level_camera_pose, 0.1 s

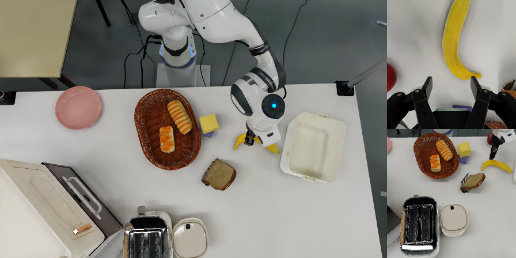R 224 1062 216, 1 100 0, -34 0 -94, 69. Camera 1150, 0 98 21, 100 0 0
R556766304501600500466500406069

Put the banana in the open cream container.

R563770300500600500476500403068
